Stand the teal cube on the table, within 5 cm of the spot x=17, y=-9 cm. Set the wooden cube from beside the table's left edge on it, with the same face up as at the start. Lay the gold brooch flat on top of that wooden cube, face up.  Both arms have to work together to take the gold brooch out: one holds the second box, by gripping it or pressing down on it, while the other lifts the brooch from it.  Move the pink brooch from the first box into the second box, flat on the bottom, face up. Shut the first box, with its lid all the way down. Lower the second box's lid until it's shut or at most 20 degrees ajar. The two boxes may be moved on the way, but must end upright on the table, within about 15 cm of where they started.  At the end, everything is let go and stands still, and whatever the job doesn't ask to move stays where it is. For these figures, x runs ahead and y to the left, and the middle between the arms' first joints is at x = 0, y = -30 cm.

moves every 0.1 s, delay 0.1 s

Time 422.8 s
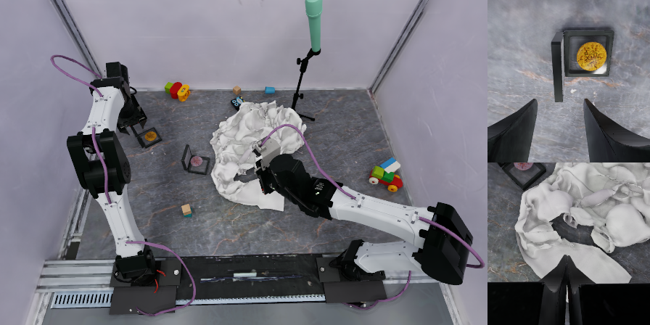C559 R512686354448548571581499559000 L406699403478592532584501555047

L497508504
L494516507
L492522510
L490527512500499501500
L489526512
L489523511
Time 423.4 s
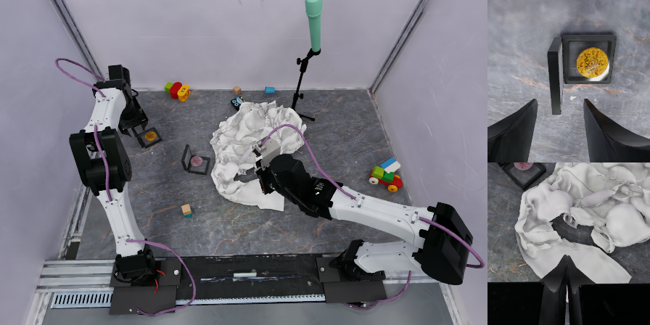C559 R512686354448548571581499559000 L406705405478593531584501555047

L490515509
L492510506
L493507503
L494506502
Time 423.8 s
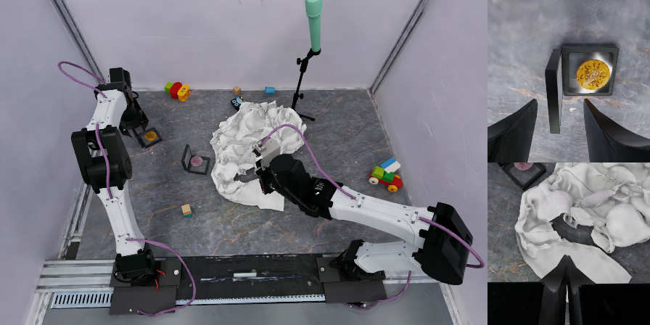C559 R512686354448548571581499559000 L405708407478592531583501555047

L495506502
L495507501
L495506501
L496505500
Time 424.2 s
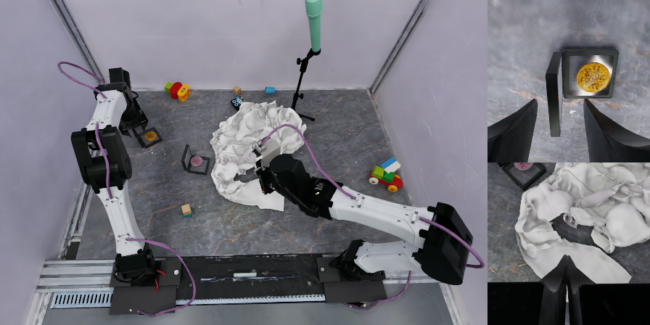C559 R512686354448548571581499559000 L404708407478592532583501555047

L498503500
hold
hold
hold
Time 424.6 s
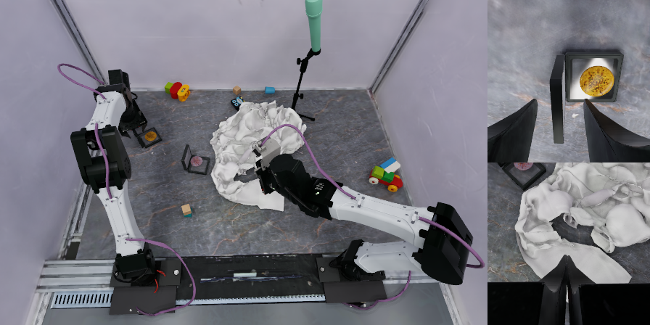C559 R512686354448548571581499559000 L403710407478592532583501555047

hold
L500499500500500500460
L500499500500500500460
L500499500500500500466
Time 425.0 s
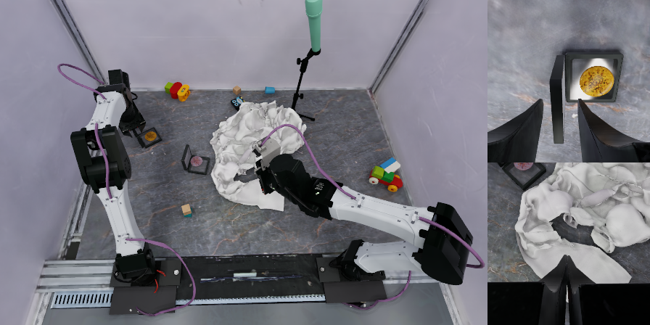C559 R512686354448548571581499559000 L403710407478592532583501555022

L500499500500500500492
L500499500500500500492
L500499500500500500492
L501491498
L502483496500499500492
L507482486500496500492
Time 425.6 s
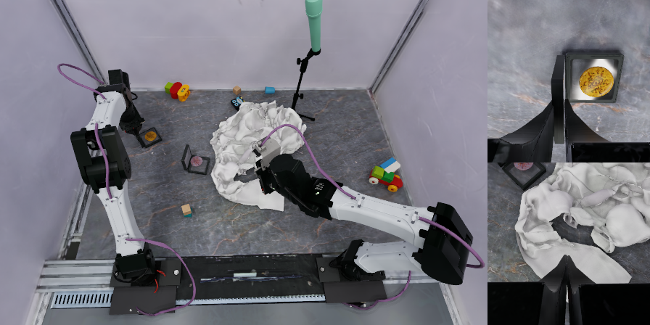C559 R512686354448548571581499559000 L403710407478592532583501555009

L512480477501493500492
L521481459501486500492
L528481444502479501492
L534481440504475501492
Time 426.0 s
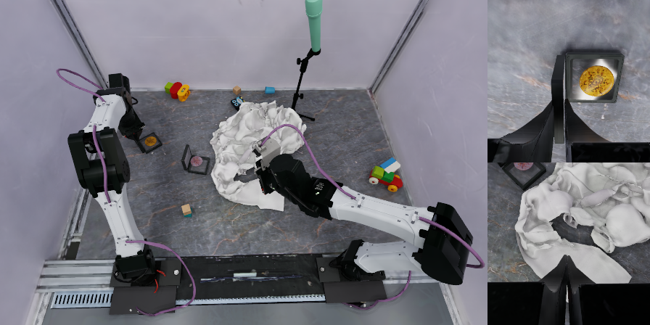C559 R512686354448548571581499559000 L406709398477594526580503560009

L535482443506473502492
L526485457508476502492
L518491468508479503492
L509498483507484503492
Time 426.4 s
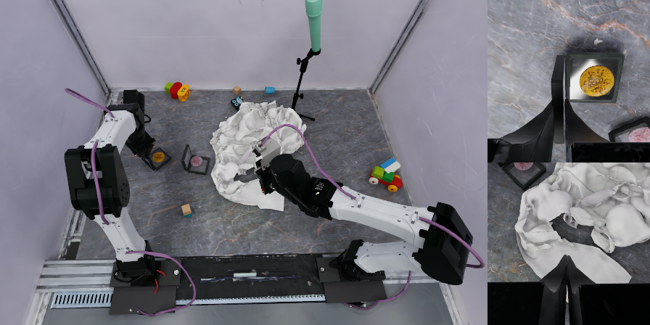C559 R512686354448548571581499559000 L417707379472594521567504574009

L505503492505489503492
L502502500505493502492
L500501502505495502492
L500499503505496502492
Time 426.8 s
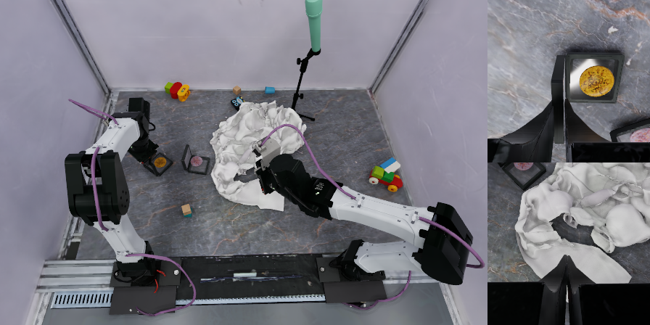C559 R512686354448548571581499559000 L419710375469593519561503579009

L500498501504497502492
L501498501503497502492
L501498500502497502492
L501498499502498501492
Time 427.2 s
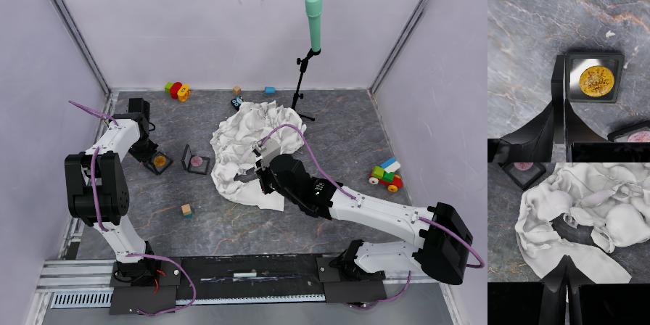C559 R512686354448548571581499559000 L419710376469593521560502580009

L501498499502498501492
L501498499
L501498499
L501498500
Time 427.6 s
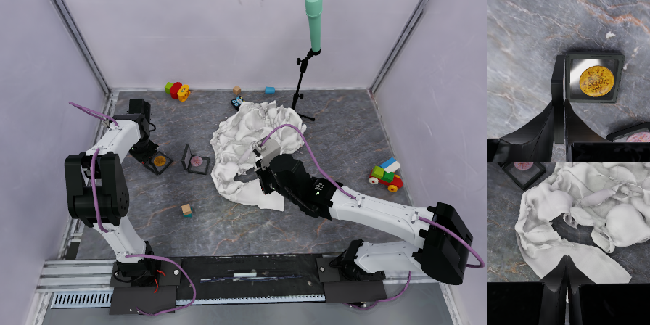C559 R512686354448548571581499559000 L419710375468592521559502581009

hold
hold
hold
hold
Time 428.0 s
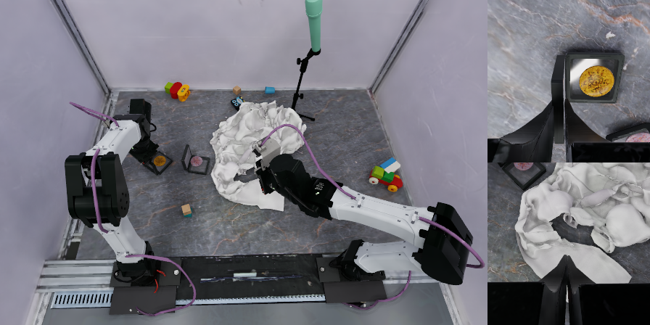C559 R512686354448548571581499559000 L419710375467592522558502581009

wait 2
R486501504 L500499500500500500535
R472501508502500501500 L500499500500500500535
R449501515504501502500 L500487500500501500531
R434499519506502504500 L500476500
R421495522508503506500 L502469503498506499500
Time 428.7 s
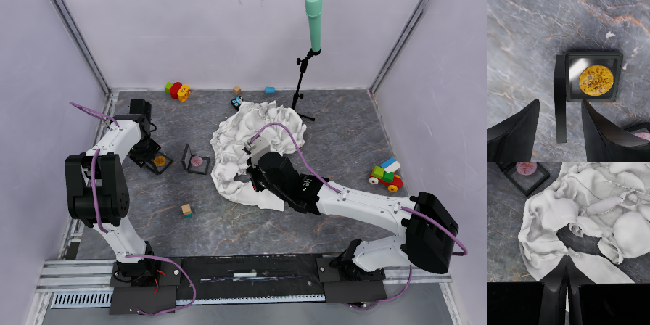C559 R504689357449549571580498559000 L419709375467592521558502581043

R417492525509505508500 L503466506496511499500
R417491527510506508500 L506477506491521497500
R418491527510507508500 L510489504486531496500
R421495525509507508500 L513502504480541495507
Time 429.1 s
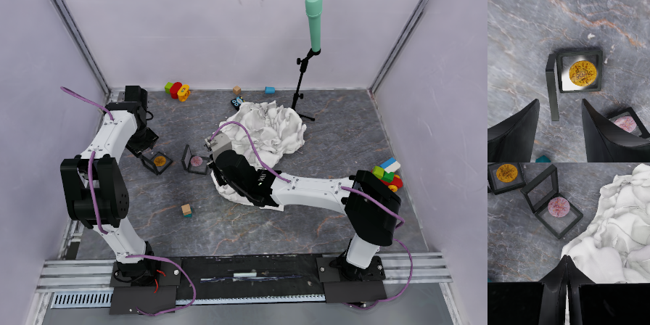C559 R477690364448542574581497559000 L419698380469591526565500576043

R424499523508506507500 L514510506476548494507
R435508519507505505500 L514513506474553493509
R443516516506505504500 L515511506474555492505
R456524511504504502500 L514515503475555492506
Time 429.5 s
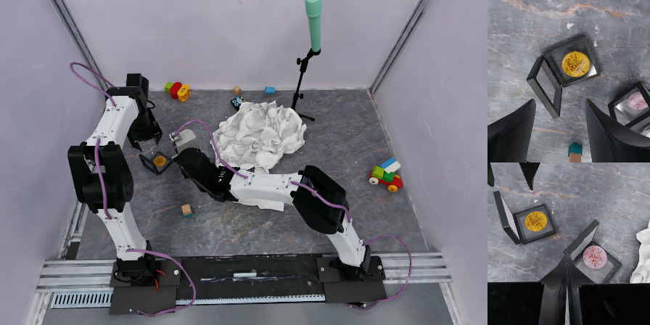C559 R452692372448532579583498555000 L422698385482596521589507545052

R463527508503504501500 L515519501476554492500
R471527504503503501500 L514530497478547492500
R474525503503502501500 L513538496480540492500
R477525501 L509542494485528493500
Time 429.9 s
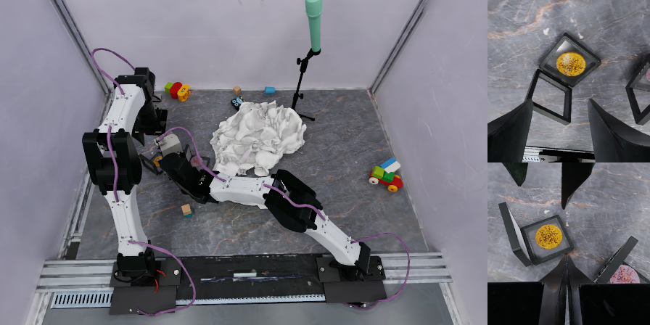C559 R440702376450530581585498553000 L424702390492599509600508500056

R478525501 L506542495489519494500
R479524500 L505530496493511495500
R480524499 L505522498496507496500
R486516497 L505516500497505496500
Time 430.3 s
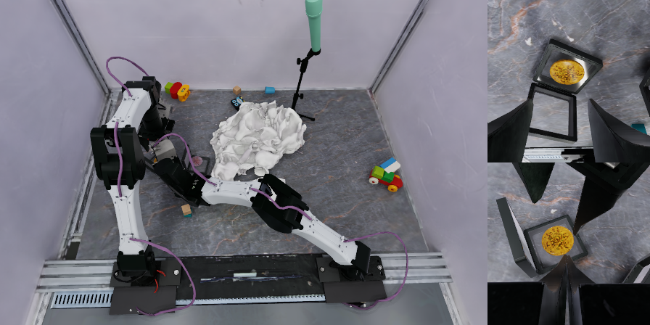C559 R434711378450528582585499553000 L425710388496600501598505483056

R492509495 L505514499497504496500
R497503493 L505512499497504496500
R498497494 L505512498496504496500
R498498494 L505512498496503496500
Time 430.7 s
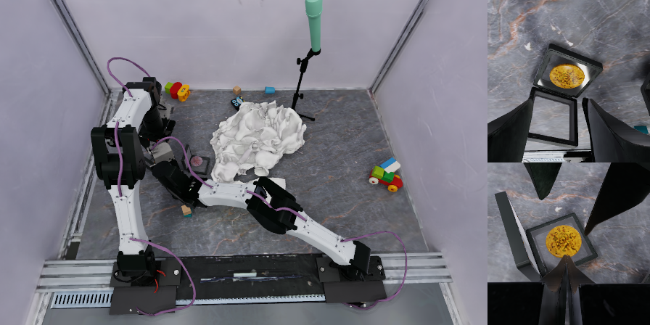C559 R432714378450528582585499553000 L425711389496600502598504481056

R498499493 L503510498497502497500
R498499494 L502504499
R499500495
R501501498 L500497500
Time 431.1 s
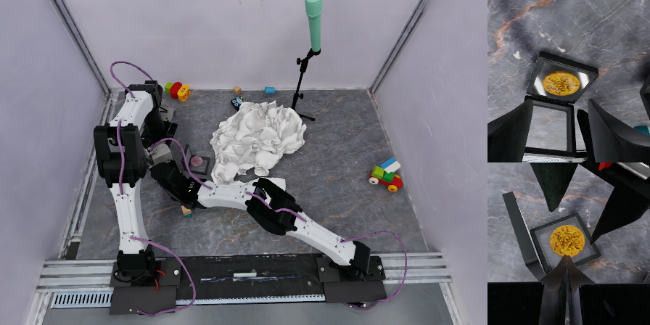C559 R431713377450527582585499553000 L427715388500600498598500479056

R502502501 L499497500
R503502502 L499498500
R502502502 L499498500
R502501502 L499498500
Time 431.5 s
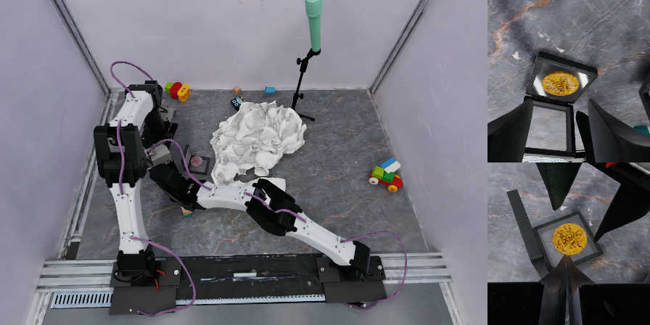C559 R431714376450527582585498552000 L427715388500600498598500478056

R502501502 L499498500
L499498500
L499498500
L499498500
L499498500
L499498500
L500498500
L500498500
L500497501
L499497501
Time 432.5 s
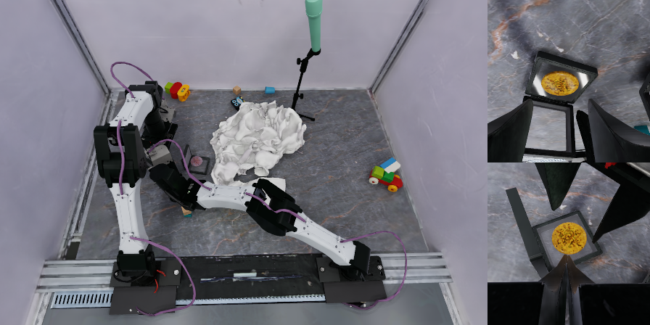C559 R431714376450528582585498553000 L427715388500600498598500478056

L499497502
L499497502
R498504502500501501500 L499503499
R496508505 L498509496
R496508504 L498514494
R497507504 L497518494
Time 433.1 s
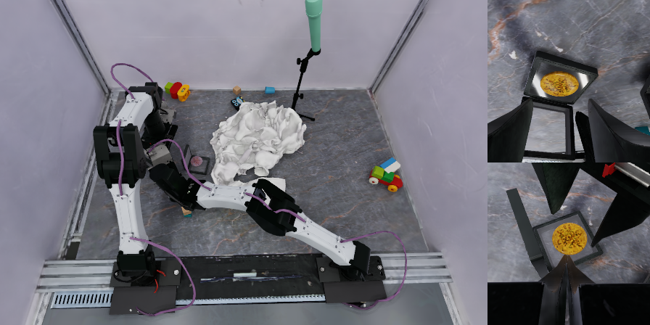C559 R430714376450527582585498553000 L427716387500600498598500478056

R499510502 L498513498
R499511501 L498508501
R498513502 L498502504
R498516502 L498500503
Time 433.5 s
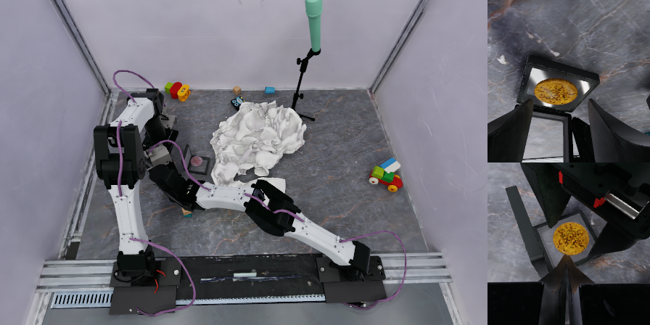C559 R430715377450528582585498553000 L427720385500600497598499478056

R498517502 L498502501
R498514502 L498505500
R497508502 L498508500
R498508502 L499510500
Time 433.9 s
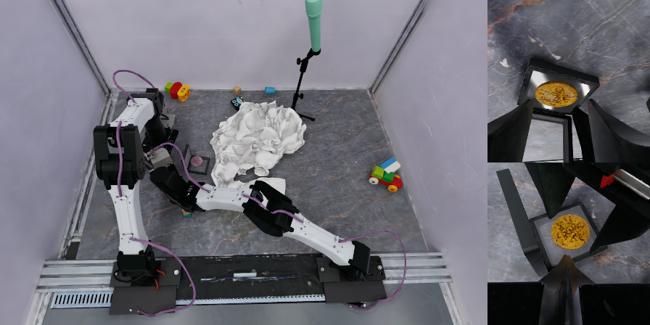C559 R430719377450528582585497553000 L427720386500600499598500478056

R499508501 L499508500
R499508501 L498507500
R499508501 L498505500
R499509501 L498504499
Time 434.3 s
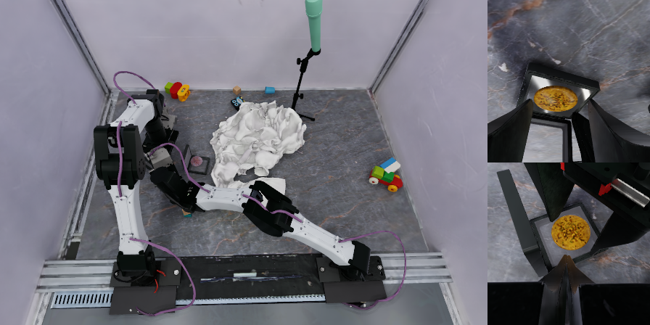C559 R430719377450527582585498552000 L427721386500600500598500478056

R499508501 L499504498
R500508501 L499504498
R501508500 L498504498
R502508499 L499504499
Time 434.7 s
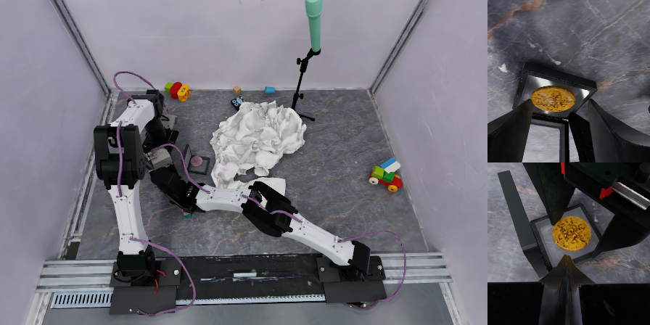C559 R429719377450525583585500552000 L427722386500600499598500478056

R502508499 L499503499
R502508499 L499503499
R502507499 L499503499
R502507499 L499503499
R502507499 L499503500
R502507499 L499502500
R502507499 L499502500
R502507499 L499502500
R502507499 L499502500
R502506499 L499502500
R502506499 L500502500
R502506499
R502506499
R502506499
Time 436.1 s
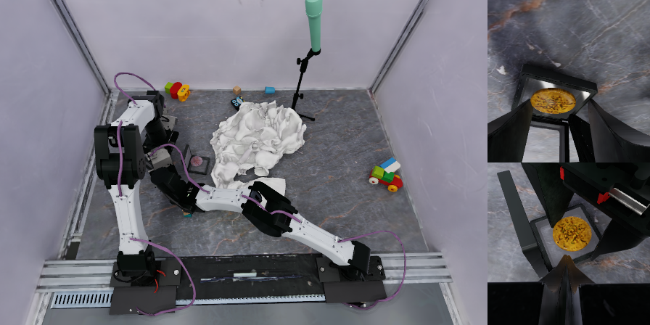C559 R429719377450525583585500552000 L427723385500600499598500478056

R502506499
R502506499 L497497501
R502506499 L495495502
R502506499 L494497503
R502506499 L495500501
R502506499 L498501499
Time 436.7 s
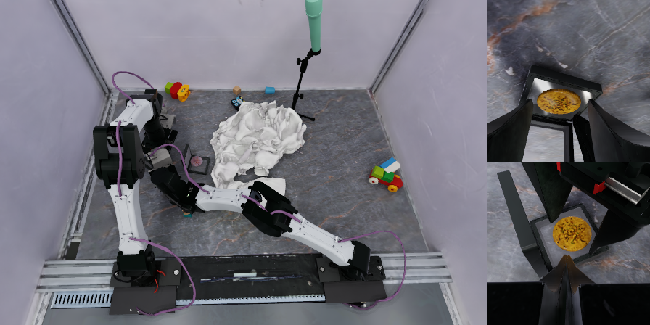C559 R429719377450525583585500552000 L425722387500600500598500479056

R502506499 L500501498
R502506499 L500500498
R502506499 L500500498
R502506499 L500499498
R502506499 L500500498
R502506499 L500500498
R502506499 L500500498
R502506499
R502506499
R502506499 L501500499499500500474
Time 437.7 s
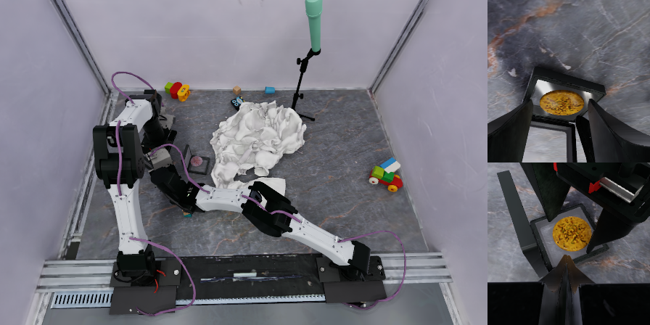C559 R429719377450525583585500552000 L425723387500600500598500478056

R502506499 L501500499499500500474
R502506499 L501500500500500500481
R502506499 L501500500500500500489
R502506499 L500500500500500500489
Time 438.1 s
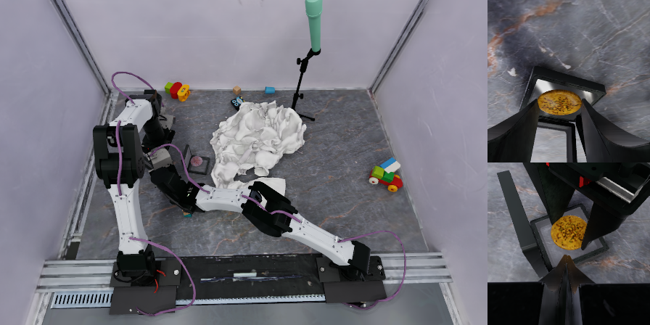C559 R429719377450525583585500552000 L425723387500600499598500478042

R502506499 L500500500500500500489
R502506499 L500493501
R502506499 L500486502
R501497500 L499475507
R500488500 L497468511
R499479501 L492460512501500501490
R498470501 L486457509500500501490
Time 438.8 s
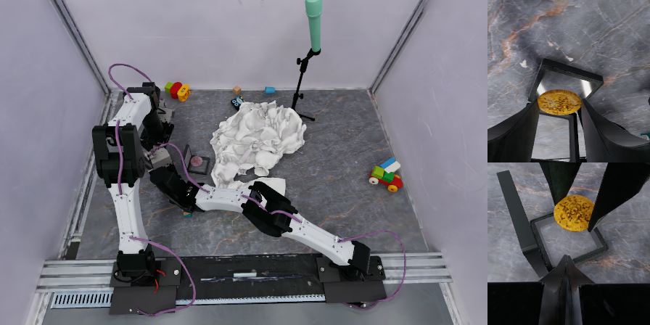C559 R429719377450527583586499552000 L425716391500600501598501478039

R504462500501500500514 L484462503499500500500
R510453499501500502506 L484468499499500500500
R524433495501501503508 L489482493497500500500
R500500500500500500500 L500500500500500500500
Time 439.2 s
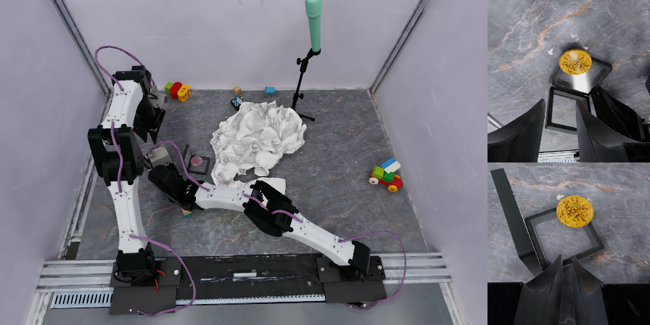C559 R432719376453532582585494552007 L420704395499600505598502479031

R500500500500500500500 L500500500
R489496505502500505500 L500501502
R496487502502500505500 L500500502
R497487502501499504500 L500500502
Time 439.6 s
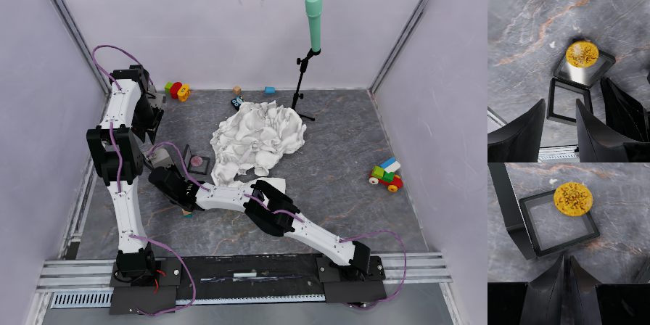C559 R434721376455536582586491551007 L420703394500600504598501479031

R497488502501499504500 L500500502
R497481502501499504500 L505507503500501500509
R496474503501499505500 L510515503499503500509
R495468503501499505500 L515523504498504500517
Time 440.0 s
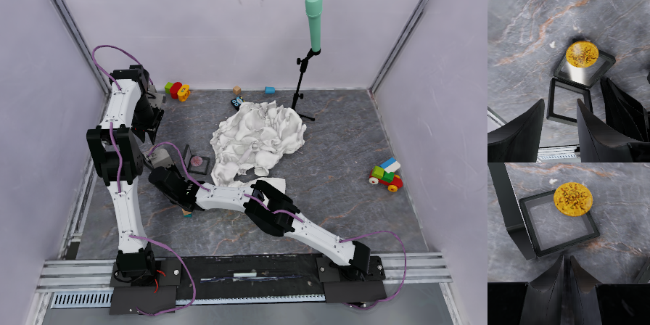C559 R434721376455536582586491551007 L420703394500600504598501479036

R495462503501499505500 L518529504497505500511
R495462503502499505493 L516522505498505500516
R495462503502499505493 L512513505500503500510
R494462504503499506500 L506504504502502500507
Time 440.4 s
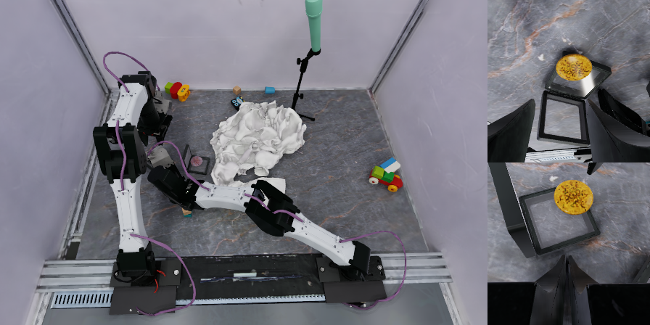C559 R434721375455538581585490552002 L423710394500600499597500476055

R495462505503500506500 L504500504
R494462505504500507500 L503500503
R494462505504500508500 L503499503
R494463505504500508500 L503498502
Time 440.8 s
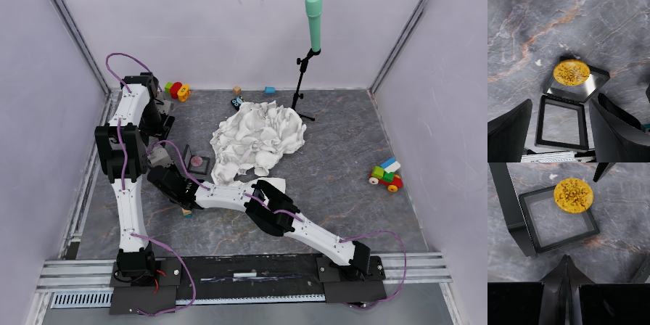C559 R434721375456539581585490552000 L423712394500600499597500475058

R494463505504500508500 L503497502
R494464505504500508500 L502496501
R493466505504500508500 L502495501
R494473504504500507500 L501495501
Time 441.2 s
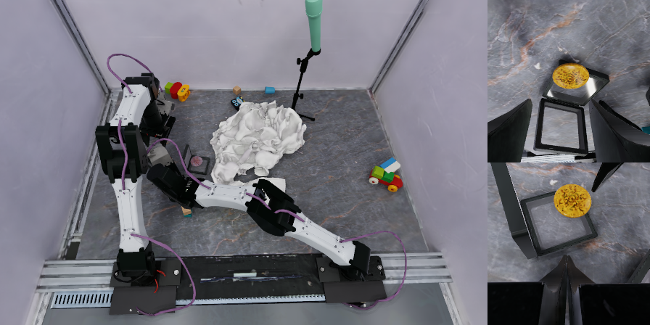C559 R434718375455538581585491552000 L424712395500600500597500475058

R495485503503500505500 L500495500
R496496501 L500494500
R499504501 L500495500
R500506500 L500495500
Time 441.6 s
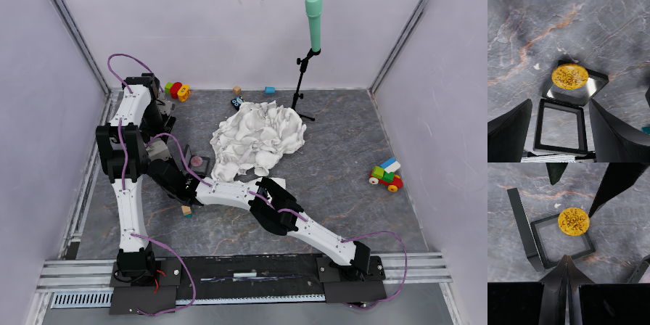C559 R432711376453533582586495552000 L424712395500600500597500475058

R500507500 L500497500
R501508499
R501508499
R501508499
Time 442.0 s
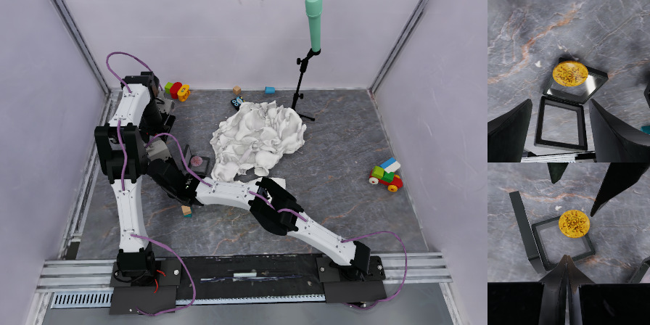C559 R432710376452533582585495552000 L424711395500600502597501475058

R501508499
R501508499
R501508499
R501507499
R501507499
R501507499
R499510500500499499500
R498514501500498501500
R496517502501497502500 L501506498499500500500
R495521503501496502500 L503511497498501501500
R494522504501495503500 L504516495498502501500
R494520505501495503500 L505518495498502501500
